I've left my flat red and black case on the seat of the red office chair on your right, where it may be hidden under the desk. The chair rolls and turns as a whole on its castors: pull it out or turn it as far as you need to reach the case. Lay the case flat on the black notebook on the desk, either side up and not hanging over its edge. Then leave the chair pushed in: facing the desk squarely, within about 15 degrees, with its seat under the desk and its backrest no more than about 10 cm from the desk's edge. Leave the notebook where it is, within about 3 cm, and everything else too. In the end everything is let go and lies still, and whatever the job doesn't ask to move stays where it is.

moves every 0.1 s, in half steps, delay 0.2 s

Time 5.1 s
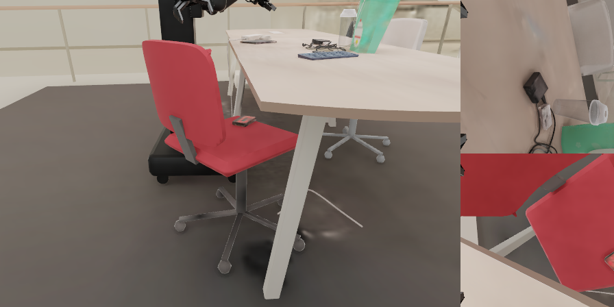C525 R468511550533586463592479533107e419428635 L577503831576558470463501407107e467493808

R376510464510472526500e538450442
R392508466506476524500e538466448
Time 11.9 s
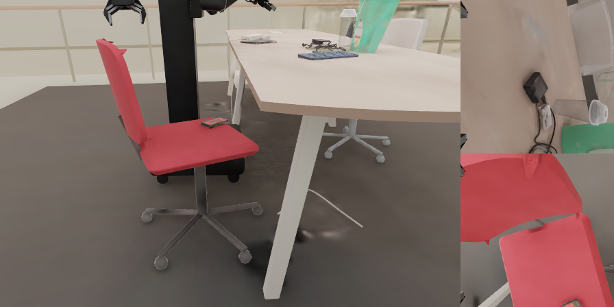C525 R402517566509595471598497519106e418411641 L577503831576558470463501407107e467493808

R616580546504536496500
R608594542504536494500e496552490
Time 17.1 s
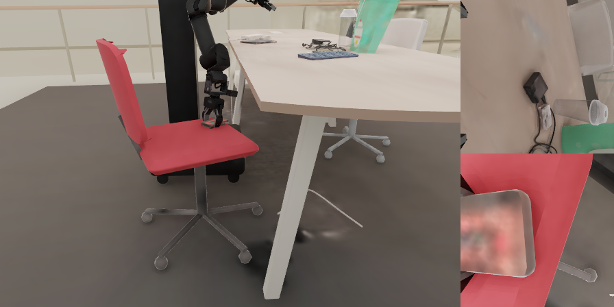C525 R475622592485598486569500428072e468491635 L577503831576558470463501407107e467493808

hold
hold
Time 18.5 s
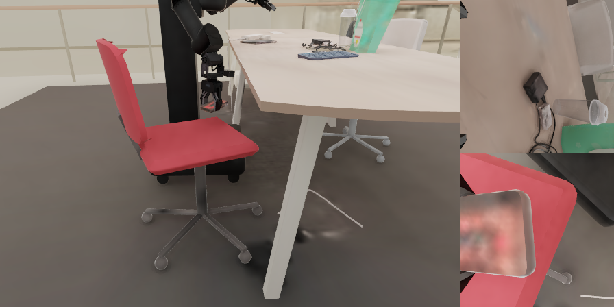C525 R476599595493600502575507434072e444475631 L577503831576558470463501407107e467493808

R508356506510492496490 L488502466498512498500
R510358508508494496490 L488504462498512498500
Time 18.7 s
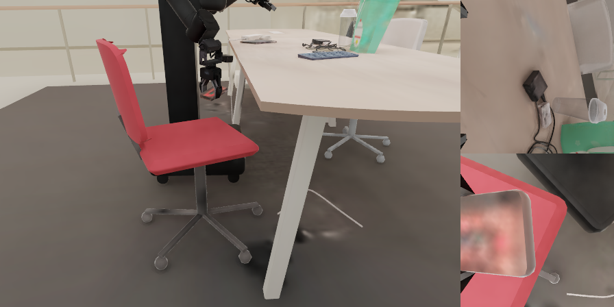C525 R476585595496600509577509437072e436466629 L577503829576557469461501408107e465493809

R518358508508494494490 L486504450498516496500
R522360510508494496490 L482504442496518496500
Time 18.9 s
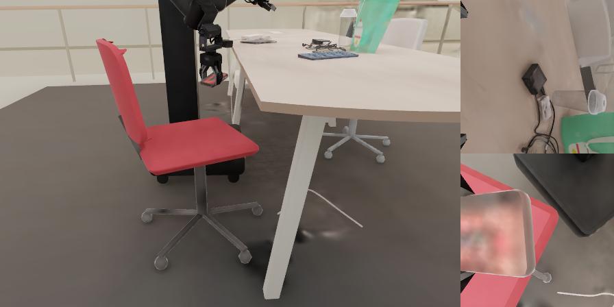C525 R477570596497599513579510439072e430457629 L576503826575557466458501409107e463492808

R544368520512492494490 L478506434494520496500
R562378530518490490490e492452490 L476506428496524496500e464486500
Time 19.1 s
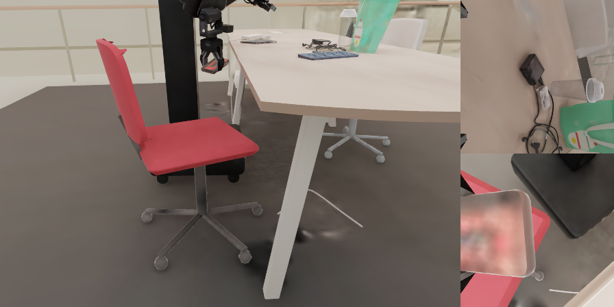C525 R479556597498599516580511441072e426449630 L574503821574555461452501412107e461492807

R588402540522488488490e510478474 L474506422496526496500e462480506
R606424548524484486490 L472508420496528496500
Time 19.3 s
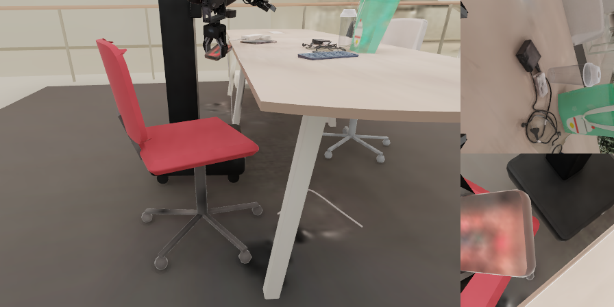C525 R482545599499598520581512443072e424445630 L573503816572553456448501415107e459492805

R622448560528482484490 L472508416494528496500
R626464568530482484490 L472506414494526494500
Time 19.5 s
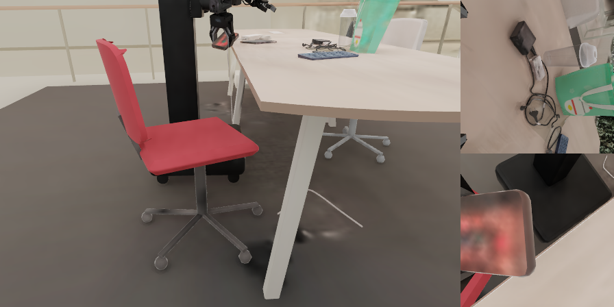C525 R493533605503595531585514449072e426442627 L570504806568551447438500422107e455490806

R616474588532482484490 L472506414494526494500e474482508
R604478602534482484490 L472506414494528496500e478480518
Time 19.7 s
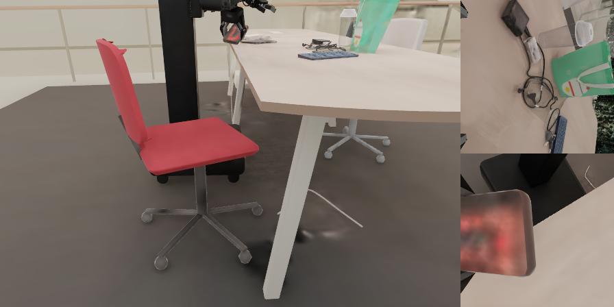C525 R505528611506591541588515455072e430445622 L567504798563549439431501428107e452489805

R584484618534482484490 L470508416496528496500
R572486628532484484490 L472506414494528494500
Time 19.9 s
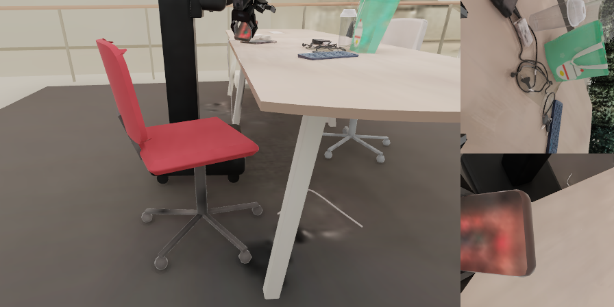C525 R517526620508585552592515463072e436450618 L564505789558546433424501435107e450487805

R554488638532484486490 L472506416494528496500
R544488642530484486490 L472508418494528496500e502492520
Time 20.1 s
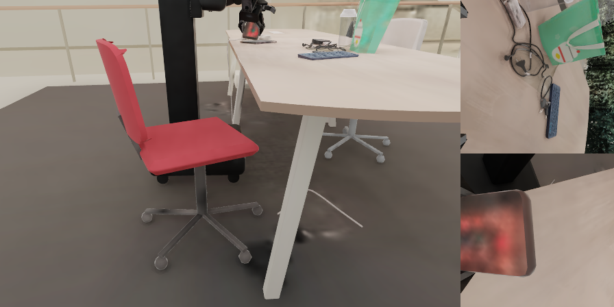C525 R525524632509578562594513470072e440454616 L562505781552543426418502443107e449486806

R536490644530484486490 L472508418494528496500e504492522
R532490646530484486490 L470510418494528496500
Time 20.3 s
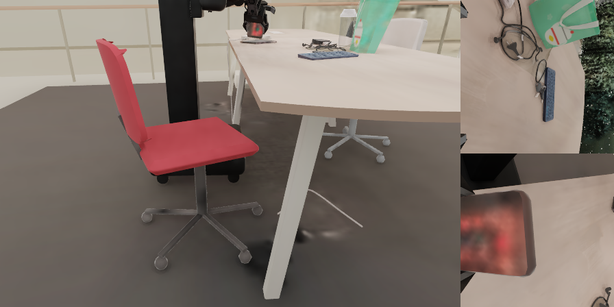C525 R530523646509570571596512476072e443458616 L559505772545541421413502451107e449486807

R530490646530484486490 L472508416496528494500
R530488648530484486490 L472508418496528494500
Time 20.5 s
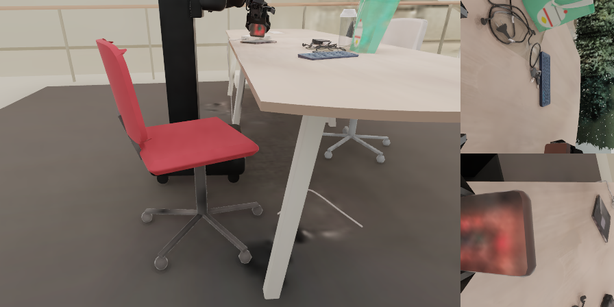C525 R532523657509564576598510480072e445462616 L557506766540539417409503458107e449485809

R532488646528484486490e550574536 L474506422494526496500
R532488646530484486490 L476506428494524496500
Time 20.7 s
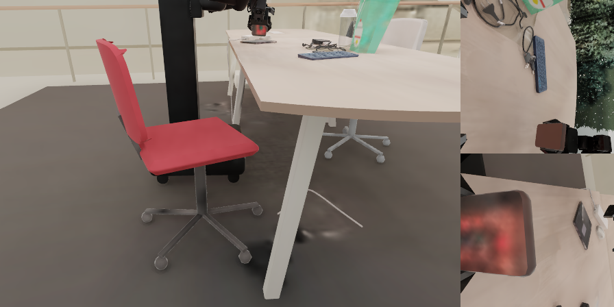C525 R536522675507553584599506488072e450469618 L553507755530536412405505469107e451486809

R534486642530484486490 L480504438496522496500
R532488638528486486490 L482504444498518496500
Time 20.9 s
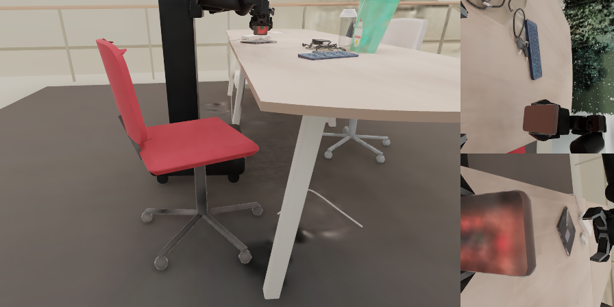C525 R539521690505544590600502494072e455476622 L551507747523534409403506478107e453487809

R528488618524488488490 L486504454498516496500
R522490600522488492490 L486504460498514498500
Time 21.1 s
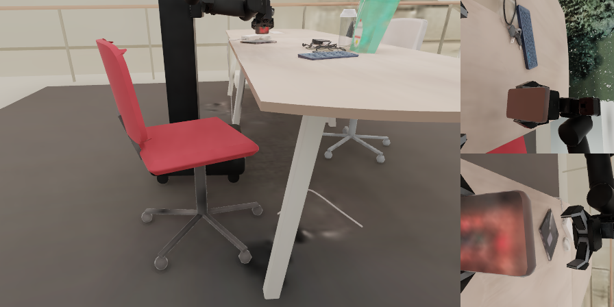C525 R542521704502535594600498499072e461483627 L549508741517533407401507485107e455489809

R518492576516492494490 L490504470498510498500
R514494560512494494490 L490502474498510498500
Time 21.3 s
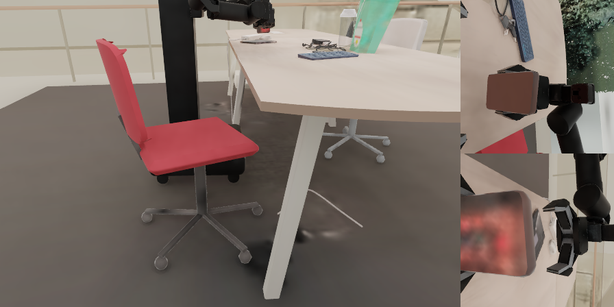C525 R544520715499527596600494503072e466489633 L547508737512532406401508490107e457490809

R508494532506496496490 L494502486
R504496512 L498500494
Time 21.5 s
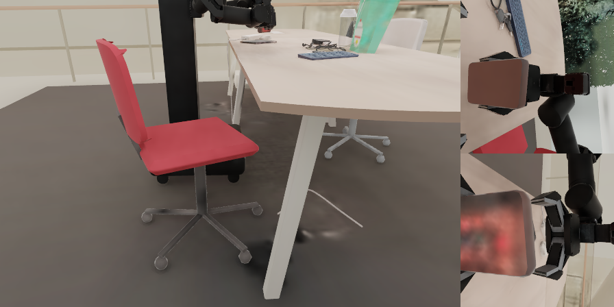C525 R545520721497523597600493504072e469491636 L546508734510531405401509492107e458490809

R502496502
hold
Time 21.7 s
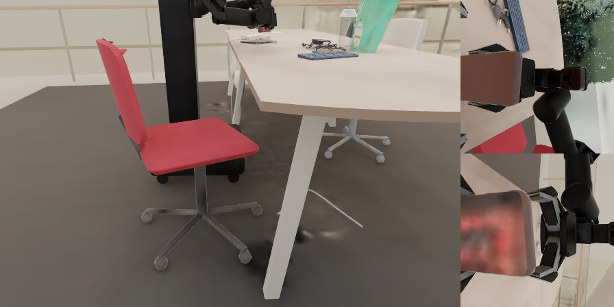C525 R546520724496521598599491505072e471493638 L546508733508530405401509495107e459491809

hold
R500498502
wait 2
L500502478
L502502454
L502498440
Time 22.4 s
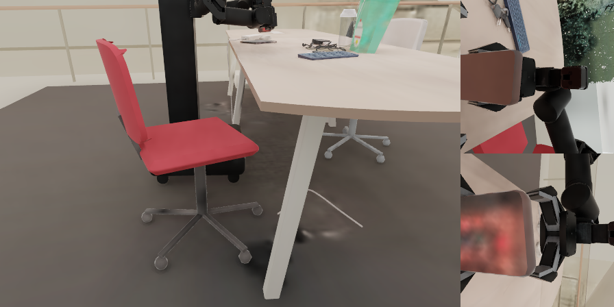C525 R546519724496521598599491506072e471493638 L546509732507531405401509495107e459491808

L502494436496498498500
L500494448
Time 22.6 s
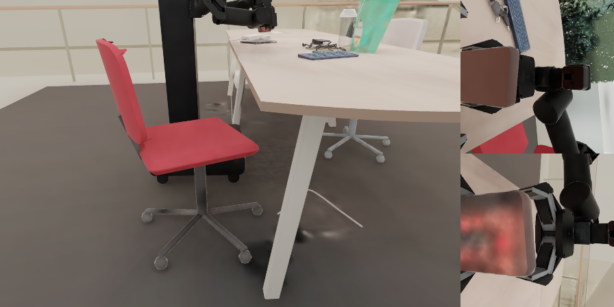C525 R546519724496521598599491506072e471493638 L546509727507531405400509495107e460492806

L498496462
L502496482
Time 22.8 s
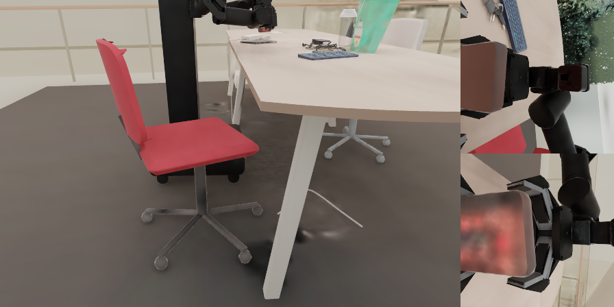C525 R546519724496521598599491506072e471493638 L546509721508531405401509494107e461493804

L502496494e506500504
hold
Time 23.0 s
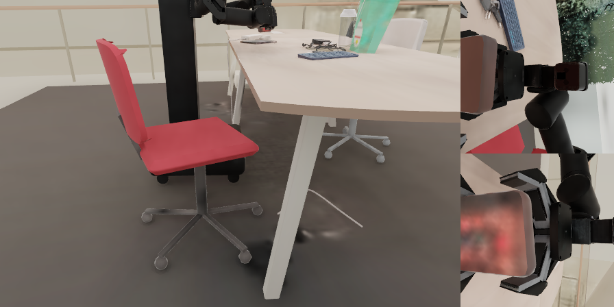C525 R546519724496521598599491506072e471493638 L546509718508530405401509494107e461494803

hold
hold
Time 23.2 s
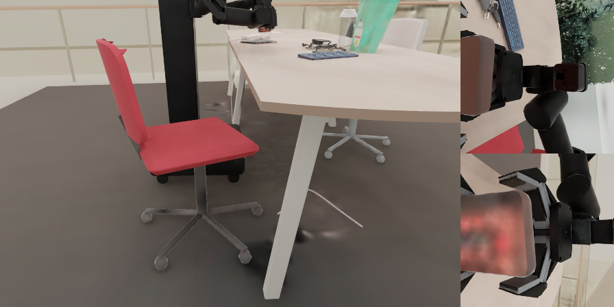C525 R546519724496521598599491506072e471493638 L546509718508530405401509494107e462494803

hold
hold
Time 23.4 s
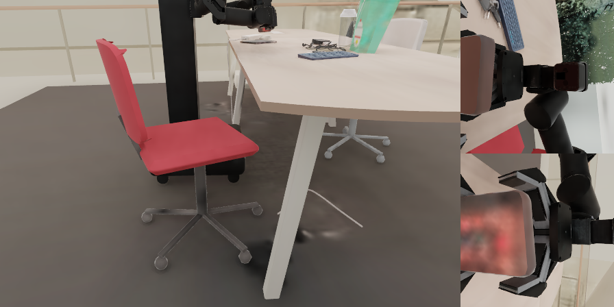C525 R546519724496521598599491506072e471493638 L546509718508530405401509494107e462494803

L500498498500500500460
L500500498500500500460
L500500500500500500460
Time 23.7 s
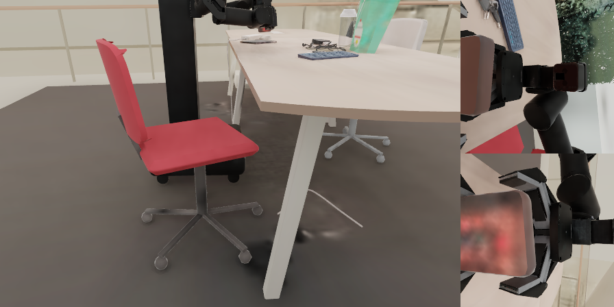C525 R546519724496521598599491506072e471493638 L546509718508530405401509494103e462494803

L500500502500500500460
L500500502500500500460
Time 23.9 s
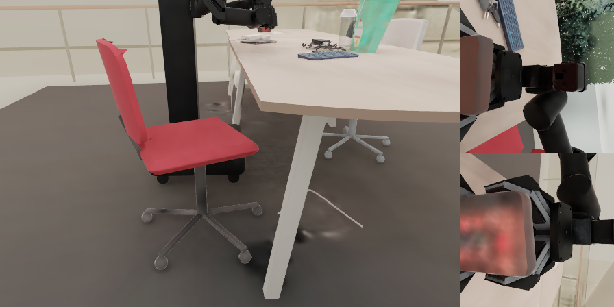C525 R546519724496521598599491506072e471493638 L546509717508530405401509494075e462494803

L500500500500500500460
L500500500500500500460
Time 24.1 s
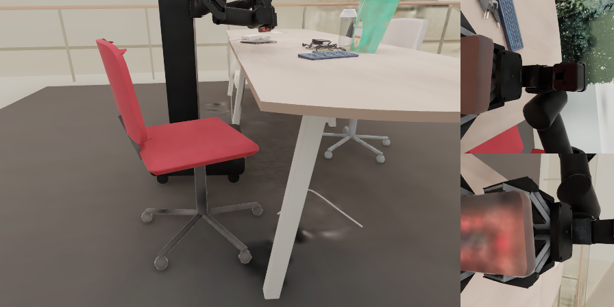C525 R546519724496521598599491506072e471493638 L546509717508530405401509494073e462494803

hold
R500500500500500500536
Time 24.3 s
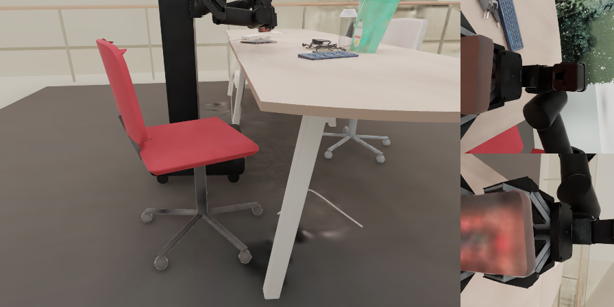C525 R546519724496521598599491506072e471493638 L546509717508530405401509494073e462494803

R500500500500500500536
R500500500500500500531
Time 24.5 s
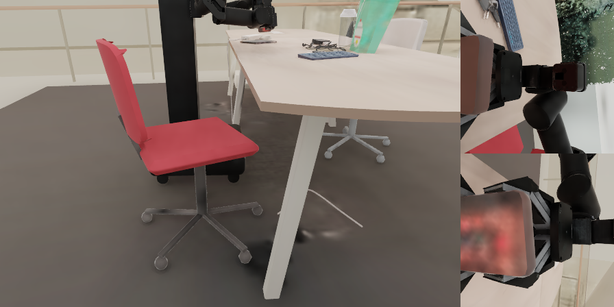C525 R546519724496521598599491506073e471493638 L546509717508530405401509494073e462494803

R500500500500500500513
R502500470
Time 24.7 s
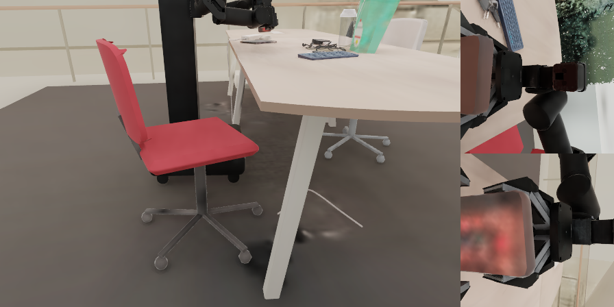C525 R546519724496521598599491506099e471493638 L546509717508530405401509494073e462494803

R504500440
R500508396492502500500 Le506498512
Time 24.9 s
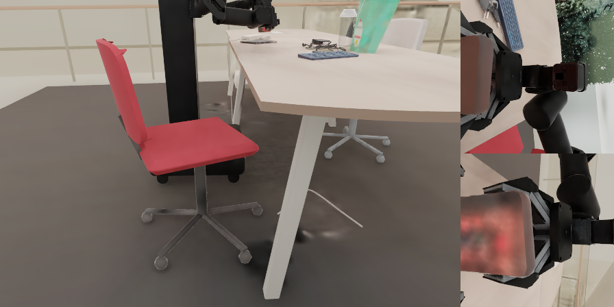C525 R546519724496520598599491506106e471493638 L546509717508530405401509494073e462494803

R494510370488502498500 Le506498512
R474516362470500494500 L498504510506502498490
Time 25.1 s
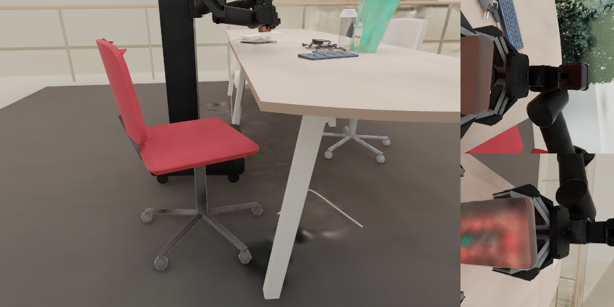C525 R547518719496520598599490506106e471492636 L546509717508530405401509494073e462494803

R456520366454498494500 L500504520508504498490
R440516376448496492500 L500506534512506496490
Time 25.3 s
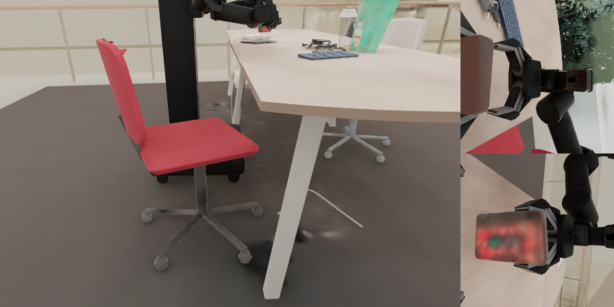C525 R545519703496526596599489507106e468486628 L546509718508531405401509494073e463494805

R436518384446496492500 L502508540516506494490
R432518388444496492500 L502510548520506492490
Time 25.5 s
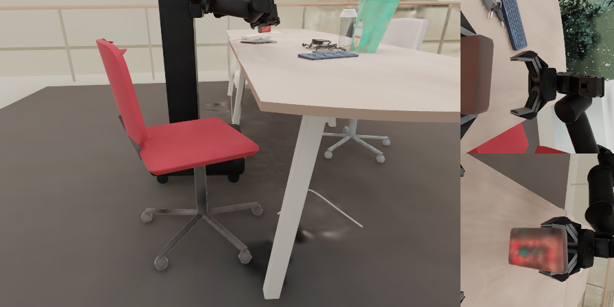C525 R541521690496542590599487510106e463478620 L545510720506534406401510497073e463493807

R434516388444496492500 L502512554520508490490
R432514388446496492500 L500514564524510490490
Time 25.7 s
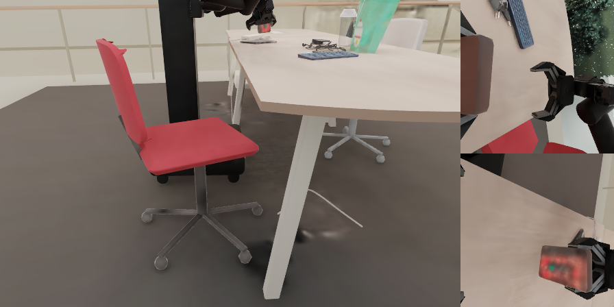C525 R535523678497560580598486514106e456469614 L545511725505539408401512500073e464492810

R432514388446496492500 L500516572528512488490
R426512386446496492500 L500516576530512488490
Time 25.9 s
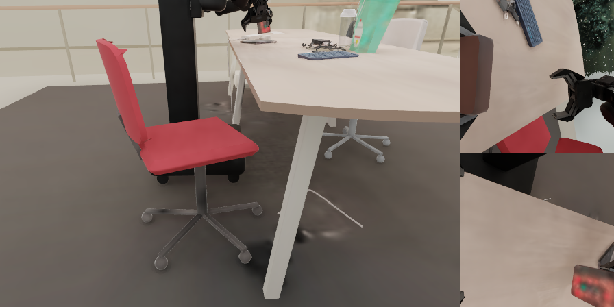C525 R530524670498571570597485518106e451463612 L545512729504544410401515503073e465491813

R424510382446496492500 L500516576530512488490
R418506380450498492500 L498516576530512488490
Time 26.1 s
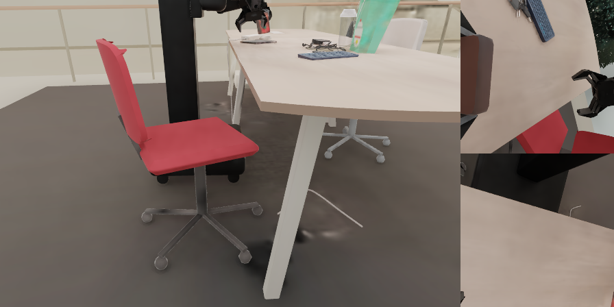C525 R522526655500587550596486524106e442454614 L545514738501555416402519511073e466487820

R414504380454498492500 L498516578530512488490
R408500382458500494500 L498516578530512488490
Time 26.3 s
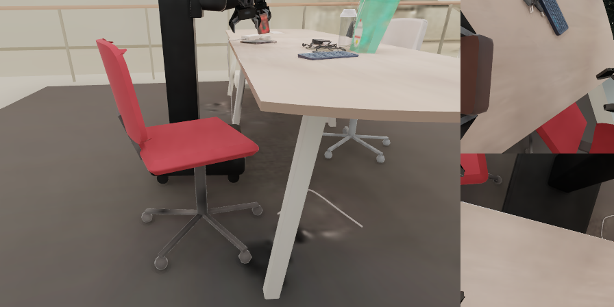C525 R514527643503595532595487528106e434447619 L545516746500564423404521517073e467483825

R406498384464500496500 L500518578530512488490
R400494386470500498500 L498518578530512488490
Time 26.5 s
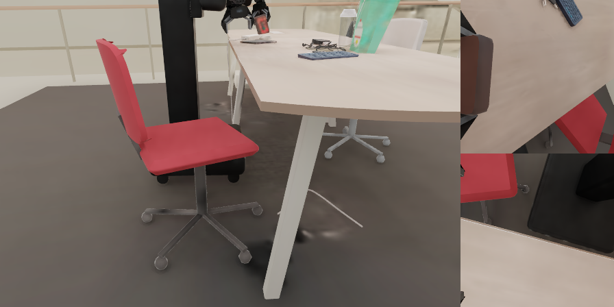C525 R506527631507598517594488532106e426440625 L544518754500572430406523524073e467479830

R396490388476500498500 L498518578530512488490
R392486392484502500500 L498518578530512490490
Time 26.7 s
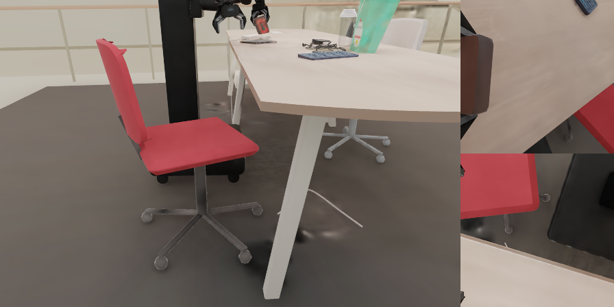C525 R497527620509599505594489534106e421434632 L544519762500579439408524531073e467475834

R388482394490502502500e496432508 L498518580530512490490
R384478400498502504500e506430490 L500518580530512488490
